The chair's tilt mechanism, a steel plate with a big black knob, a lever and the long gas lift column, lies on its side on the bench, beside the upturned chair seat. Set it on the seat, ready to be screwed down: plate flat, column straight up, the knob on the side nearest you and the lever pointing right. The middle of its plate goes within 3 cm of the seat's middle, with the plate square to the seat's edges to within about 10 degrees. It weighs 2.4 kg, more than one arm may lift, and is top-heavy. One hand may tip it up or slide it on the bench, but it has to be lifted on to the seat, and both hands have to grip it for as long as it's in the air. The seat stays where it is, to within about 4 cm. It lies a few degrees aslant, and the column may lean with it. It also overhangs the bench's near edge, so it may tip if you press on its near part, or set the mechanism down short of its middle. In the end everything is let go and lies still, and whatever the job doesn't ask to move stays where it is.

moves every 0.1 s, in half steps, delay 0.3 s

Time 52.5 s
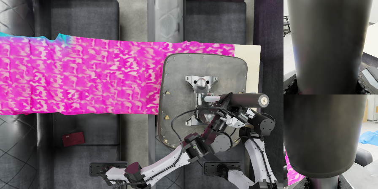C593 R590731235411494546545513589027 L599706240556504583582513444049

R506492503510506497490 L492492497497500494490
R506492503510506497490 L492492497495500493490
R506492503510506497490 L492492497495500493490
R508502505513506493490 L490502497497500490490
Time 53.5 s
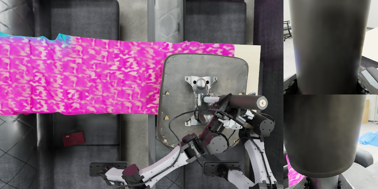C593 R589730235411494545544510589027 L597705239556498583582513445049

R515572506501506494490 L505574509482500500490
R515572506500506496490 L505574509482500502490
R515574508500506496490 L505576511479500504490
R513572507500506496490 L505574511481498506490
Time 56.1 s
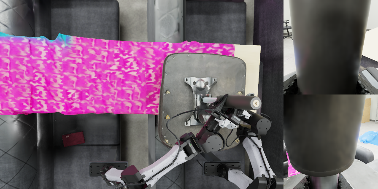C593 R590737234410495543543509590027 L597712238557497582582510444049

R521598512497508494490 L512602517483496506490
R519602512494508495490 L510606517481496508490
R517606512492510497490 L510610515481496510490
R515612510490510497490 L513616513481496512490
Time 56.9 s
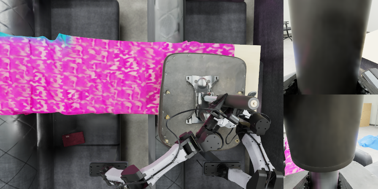C593 R591738235410492542542505591027 L597713239556495582582508444049

R515610508487512493490 L515616512478498518490
R515610508487512493490 L515616512478498518490
R513610507487512493490 L515614512478498518490
R513608507485510492490 L513612511478498518490
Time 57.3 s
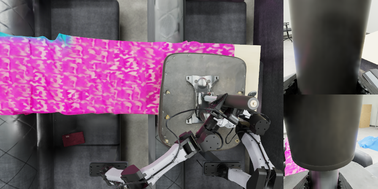C593 R591738235410491542542504591027 L597713239556494582582508444049

R511608507485508490490 L513610511478496518490
R509606507483506490490 L511610511478496518490
R509606507483506490490 L511608513478496518490
R509606507483506490490 L511608511478496518490
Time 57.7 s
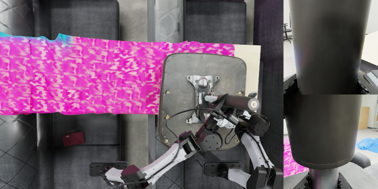C593 R591738235411489543543504590027 L598713239558493581582508443049

R509606507483506490490 L511608511478496518490
R509606507483506488490 L511608511478496518490
R509606507481506488490 L511608511478496518490
R509606507481506488490 L511608511478496518490
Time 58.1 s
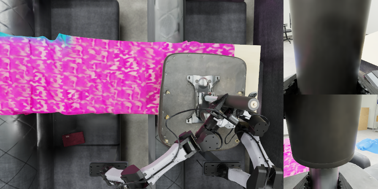C593 R591738235411489543543503590027 L598713238558493581582508443049

R506574505487504493533 L507578511484496514524
R504540502492502495533 L501548508491498509524
R502536502492502495528 L501542508493498509522
R485536492490492495500 L501518506503498512500
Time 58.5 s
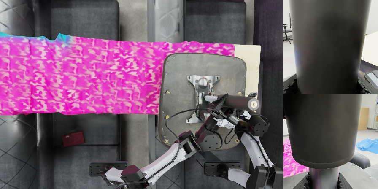C593 R591738235411488544544503590029 L598713238558492581582508443049

R479542490487488495500 L504510504504500515500
R479546490487488493500 L504512504506500515500
R479550490485488492500 L504514502506500517500
R479552492485488492500 L506514503504500517500
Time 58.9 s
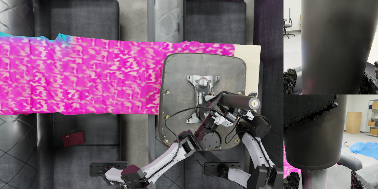C593 R594736237414485549549500587060 L597716239557495582582502443071

R479552492485488492500 L506516503504500519500
R479552492483488492500 L506516501504500519500
R481552492483488492500 L506516501504500519500
R485552494483490492500 L506516501504500517500
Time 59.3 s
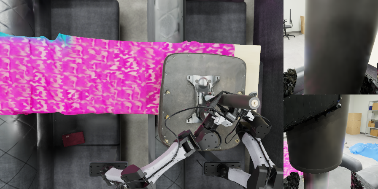C593 R594735237414485549549500587060 L597715239557494582582501443071

R487548495483492494500 L506516503502500514500
R488542497484494496500 L506514501501500510500
R492534499484496498500 L504508500
R498524502488498501500
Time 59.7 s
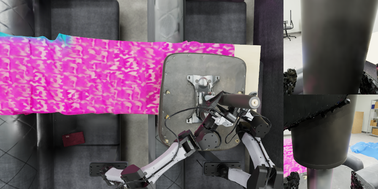C593 R594737236412487547547499588060 L597716239557494582582506444071

R500516502490500501500 L500490498
R502510502494500501500 L500486498
R502508502 L500490498
L500492498
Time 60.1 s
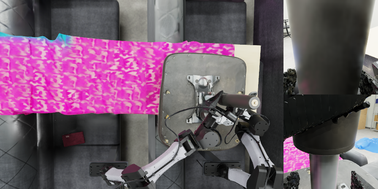C593 R592740235411490545545502589060 L597719240557497582582510444071

L500496498
hold
hold
hold
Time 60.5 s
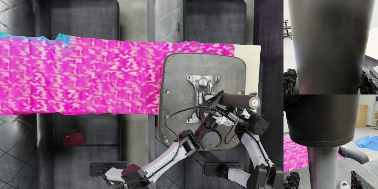C593 R592742235411491545545504589060 L597718240557497582582510444071

hold
R500496500
R500496500
R500496500
R500496500
R515494492 L490494485
R530490485 L479494472
R551488473 L461488450
R568480465 L445466430
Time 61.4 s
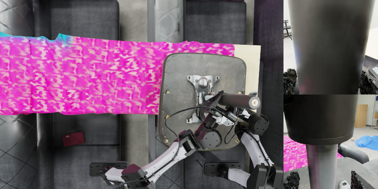C593 R592742235411491545545504589060 L597718240557497582582510444071

R558478466 L449434430505500490500
R550472461501508494500 L449410428505498488500
R544470462499514490500 L449418434501496490500
R548468463497518490500 L448446440496496498500
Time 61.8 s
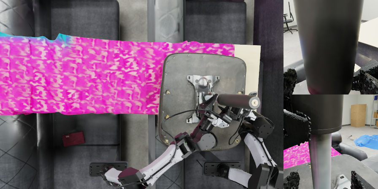C593 R600741233412491546546506589060 L593725235557504582581513443071

R541472474497516490500 L459474451492496503500
R543480478487524489500 L459476451487496509500
R551474477481532488500 L456470445482496514500
R540474482487528491500 L461474454485498512500
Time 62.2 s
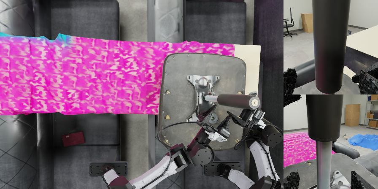C593 R608736227415493552552502585060 L588712225557499582582509443071

R527482495491520493500 L467470468491498505500
R513506505490512497500 L473476485
R511506507492508499500 L481486492
R510494505498508496500 L483486492
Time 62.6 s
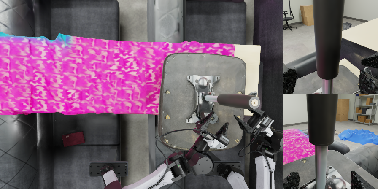C593 R613731223421499561561502579060 L585709219557507582582510443071

R510486503502506496500 L483482492
R508484503504504496500 L485478492
R504484498504504496500 L489478493
R502486496 L495486493
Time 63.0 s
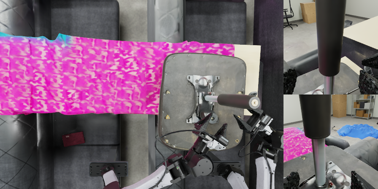C593 R614734224422503563563507577060 L583710219556510582582510443071

R500490496 L500498496
R500494498 L504504498
L504506500
L502506500
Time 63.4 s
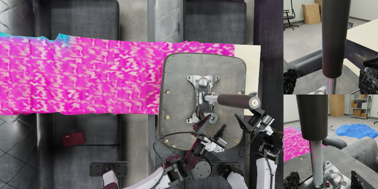C593 R615732224424503565565505576060 L581706218555508583583509444071

L502506500
L502506500
L502506500
L502506500
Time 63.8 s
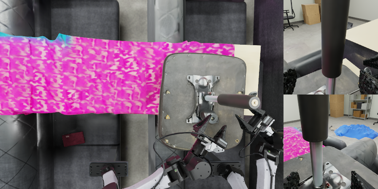C593 R615732224424503565565505576060 L581706218555508583582509444071

L502506500
L502506500
L502506500
L502504500
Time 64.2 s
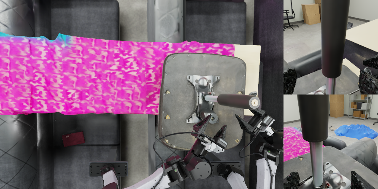C593 R615732224424503565565505576060 L581706218555508583582509444071

L502506500
L502504500
L502504500
L502504500
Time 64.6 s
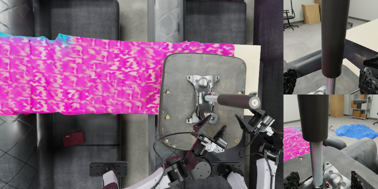C593 R615732224424503565565505576060 L581706218555508583582509444071

L502504500
L502504500
L502504500
L502504500
L502504500
L502504500
L502504500
L502504500
L502504500
L502504500
done
